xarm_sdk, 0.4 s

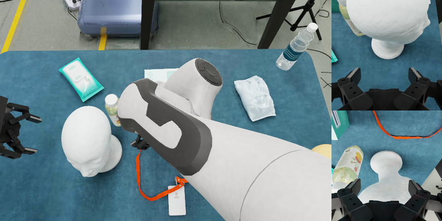R 427 91 200, -8 54 -84, -99 -10 3, 85. L 400 376 197, 5 -50 -87, -99 -10 0, 85. Camera 198 -9 861, 40 1 -91, 3 -100 0
right.set_servo_cartesian([427.1, 91.1, 200.0, 178.1, 32.7, -85.3])
right.set_gripper_position(847)
left.set_servo_cartesian([399.9, 376.1, 197.4, -179.9, -29.9, -84.3])
left.set_gripper_position(849)

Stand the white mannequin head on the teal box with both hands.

right.set_servo_cartesian([417.2, 92.6, 201.6, 179.5, 32.0, -85.5])
right.set_gripper_position(849)
left.set_servo_cartesian([382.2, 368.1, 203.7, -180.0, -32.0, -84.7])
